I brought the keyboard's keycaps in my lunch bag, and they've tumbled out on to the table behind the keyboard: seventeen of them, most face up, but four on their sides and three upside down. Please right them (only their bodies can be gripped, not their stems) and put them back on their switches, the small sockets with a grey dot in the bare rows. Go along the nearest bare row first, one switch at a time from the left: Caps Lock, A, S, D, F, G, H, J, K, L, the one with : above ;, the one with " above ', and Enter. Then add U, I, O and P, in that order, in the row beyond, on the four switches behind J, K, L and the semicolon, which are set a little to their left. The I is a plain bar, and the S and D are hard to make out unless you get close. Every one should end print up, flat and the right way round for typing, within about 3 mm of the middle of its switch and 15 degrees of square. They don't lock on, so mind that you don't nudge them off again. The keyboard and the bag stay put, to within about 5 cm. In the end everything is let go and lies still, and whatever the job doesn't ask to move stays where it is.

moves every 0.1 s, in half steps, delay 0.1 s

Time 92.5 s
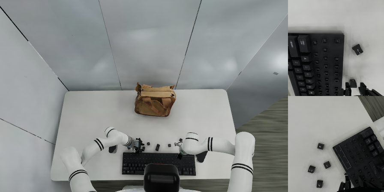C564 R552803301500600500450500414025e599698288 L494807311542591498504500600027e421716278

R615512537500534500500
R611524532500534500500e553510452
R574526520500522500500e532520465
R544524505498512499500
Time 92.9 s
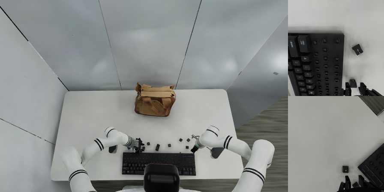C564 R575806308500600500432500427025e611697280 L494807311542591498504500600027e421716278

R511512502
R500504500
R497502498
hold
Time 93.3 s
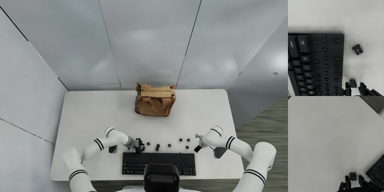C564 R578808309500600500430500429025e612698278 L494807311542591498504500600027e421716278

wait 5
L503506499
L507510500
L507514500501498498500
L505516499
L501516498
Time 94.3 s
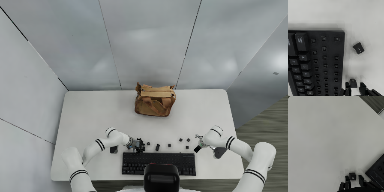C564 R578808309500600500429500429025e612699278 L495809311542591499503500600027e422717278

L503510499
L501506498500500500482
L500504500500500500482
L498504499500500500488
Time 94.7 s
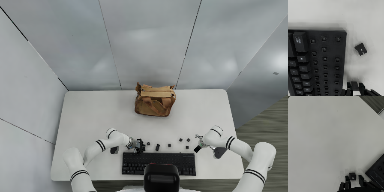C564 R578808309500600500429500429025e612699278 L496810310543590499503500600019e423718278

L498502499499500502493
L498502499499500502493
L498502499500500500493
hold
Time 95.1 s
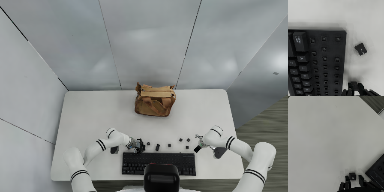C564 R578808309500600500429500429025e612699278 L496810311543590499502500600016e423718278

hold
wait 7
L498498499502502501490
L497494501
L492488502517522498490
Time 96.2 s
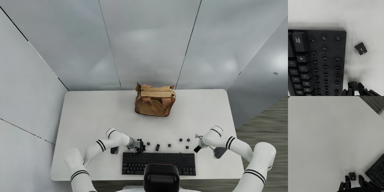C564 R578808309500600500429500429025e612699278 L496810310543590499503500600016e422718277

L485484505534540497490
L478492506552556498490
L475498506566570499490
L474500505568572503490
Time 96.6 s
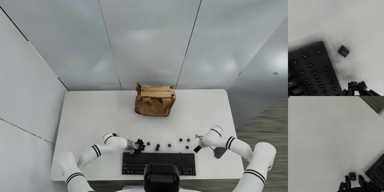C564 R578808309500600500429500429025e612699278 L495808311546588510537470588016e416717273

L473500507569570508490
L474500508572568512490
L474500505573568515490
L475498504572566519490
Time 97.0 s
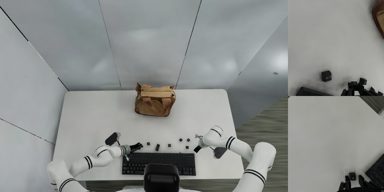C564 R578808309500600500429500429025e612699278 L490808312552581529574441531016e408716263

L476498505575564523490
L479498504577562527490
L478502501576558528490
L483502502573552529490
